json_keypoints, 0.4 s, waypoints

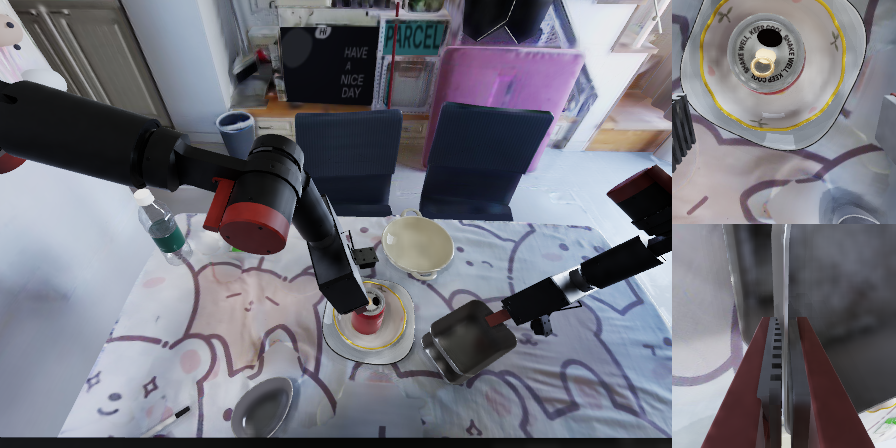R 370 -299 104, 3 45 -89, -44 81 40, 2. L 379 -29 204, 9 -30 -95, -97 -26 -1, 70. Base. Head 0 49. Camera 108 0 671, 66 0 -75, 0 -100 0
{"right": {"points": [366.0, -353.8, 211.3, 374.5, -308.2, 100.0, 364.8, -290.3, 108.8]}, "left": {"points": [368.5, 6.0, 317.7, 335.2, -41.0, 203.2, 422.2, -17.9, 203.8]}, "base": [0.0, 0.0, 0.000], "head": [0.000, 0.849]}

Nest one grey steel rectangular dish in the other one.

{"right": {"points": [366.1, -355.1, 201.8, 374.1, -308.6, 91.0, 365.4, -292.5, 98.9]}, "left": {"points": [368.4, 5.8, 317.8, 335.1, -41.1, 203.2, 422.1, -18.1, 203.9]}}
